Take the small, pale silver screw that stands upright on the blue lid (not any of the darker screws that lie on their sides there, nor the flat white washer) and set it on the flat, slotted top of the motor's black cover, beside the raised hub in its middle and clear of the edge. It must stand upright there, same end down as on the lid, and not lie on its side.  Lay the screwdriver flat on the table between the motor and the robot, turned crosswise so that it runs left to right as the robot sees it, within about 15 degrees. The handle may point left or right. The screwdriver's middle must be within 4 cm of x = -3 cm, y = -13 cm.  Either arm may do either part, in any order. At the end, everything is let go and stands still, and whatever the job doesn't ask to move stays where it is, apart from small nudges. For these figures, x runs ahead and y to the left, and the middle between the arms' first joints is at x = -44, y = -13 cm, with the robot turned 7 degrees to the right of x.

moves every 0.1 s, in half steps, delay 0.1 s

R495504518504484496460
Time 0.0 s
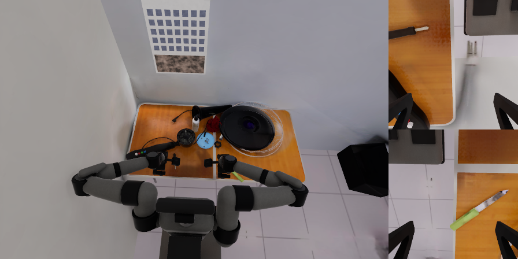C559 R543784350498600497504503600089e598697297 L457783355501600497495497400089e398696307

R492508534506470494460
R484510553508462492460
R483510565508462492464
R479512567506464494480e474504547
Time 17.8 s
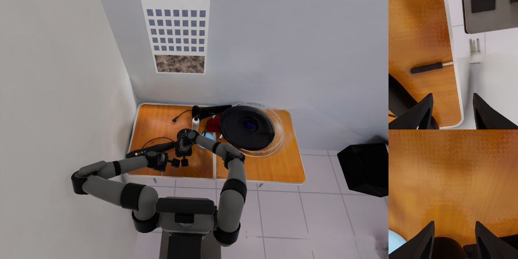C559 R487808384501600501401501489044e549718339 L457784355501600497483497401044e400691307

R532492497 L494506500500510502500
R532492497 L492508498498510500500
R532492497 L492508498496508500500
R532492497 L490508500498508502500e510482502
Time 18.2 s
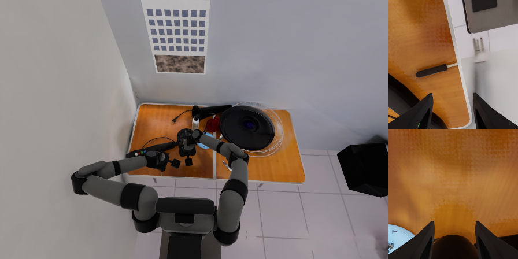C559 R493806384501600501401501489044e554716338 L457785356502600498475498403044e400690307

R532492497 L492506500498510502500e510480502
R532492497 L498502504500510500500
R530492495 L498504502500508498500
R530492495 L494506504500508500500
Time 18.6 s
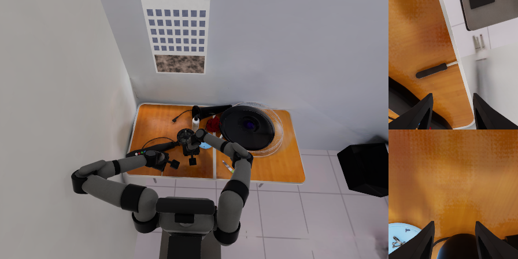C559 R499804385501600501401501489044e558714337 L456786357501600497468498405044e401689307

R532492495 L492508502500508500500
R532492497 L492508502498510500500
R530492497 L494510498498510500500
R530492495 L492510500498508500500
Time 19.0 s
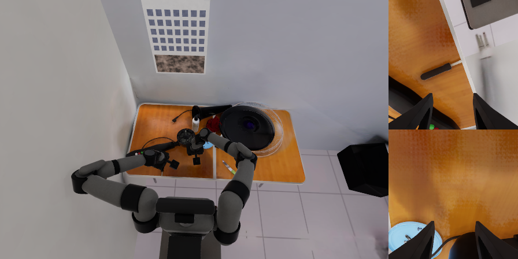C559 R504803385501600501401501489044e561712336 L456786358501600498462499407044e401689307

R532492495 L494510498498510500500
R532492497 L494510498498510500500
R532492497 L494510498498508500500
R530492497 L494510498496508500500
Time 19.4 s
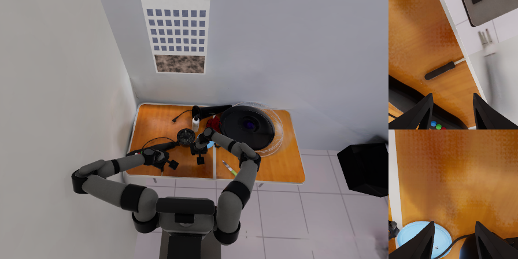C559 R510801385500600501401500489044e565710334 L455787360501600500455500410044e401689307

R532492497 L494512498496510500500
R532492497 L494512498498510500500
R532492497 L494512498498508500500
R534492498 L494512500498508500500
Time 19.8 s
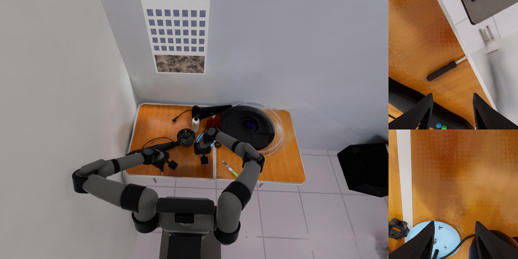C559 R516800384500600500401500489044e568708333 L455788361501600499449500414044e401689308

R534492498 L494512500498510500500
R534492500 L494512500498510500500
R530490501 L494510498496510500500
R530490501 L494512500496510500500
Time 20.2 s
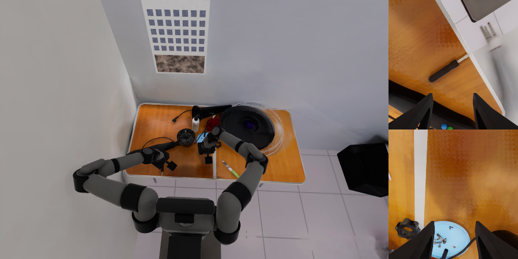C559 R522799384500600499401500489044e570706331 L454790362500600499443499418044e401690309

R532490501 L494514500498510500500
R532490501 L494514502498510500500
R532488501 L496512502498510498500
R530488503 L496510504498510498500
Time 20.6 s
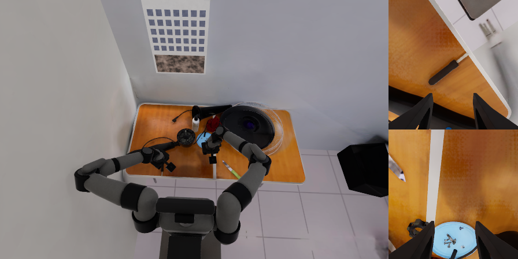C559 R528798384500600499401500489044e573705329 L453793363499600498437498422044e401691310

R530486505 L496510504500510498500
R530488503 L496510506500510500500
R524490503 L496508502498506498500
R524490503 L498512504498510498500
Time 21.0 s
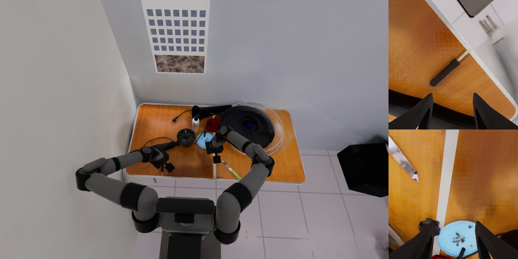C559 R533796384500600499401500489044e575703328 L453794364499600498432498427044e402692311

R524488503 L494518508500516498500
R530486505 L494520510500518498500
R532486504 L496518508500518498500
R520492503 L500510506500510498500
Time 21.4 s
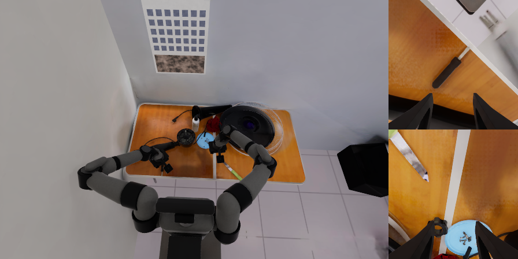C559 R538795384500600499401500489044e577702326 L451798366499600498424498435044e402694313

R510494504 L500516504498514498500
R502496502 L496522510498522498500
R502496502 L496524510500522496500
R502496502 L500516504500514496500
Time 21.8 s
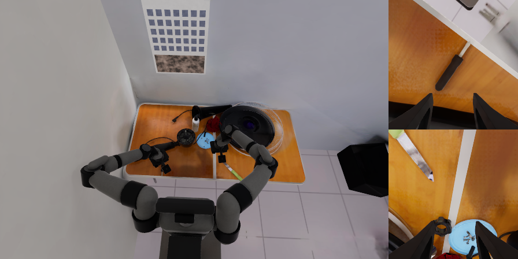C559 R540794384500600499401500489044e578702326 L451801368498600499416498446044e403697315

R502496502 L500514502498514498500
R502498502 L500516504498518498500
L500518504498518496500
L500516502498516496500
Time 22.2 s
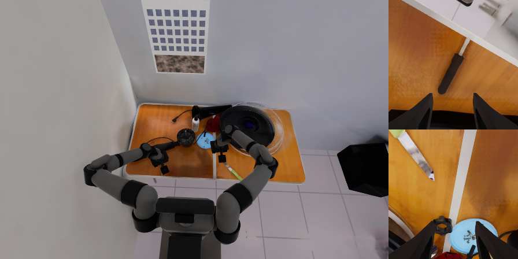C559 R540794384501600500401501489044e578702326 L450805369498600499410498456044e404699317

L500508500500510498500
L502506500500512498500
L502510500498514496500
L502512500498514496500
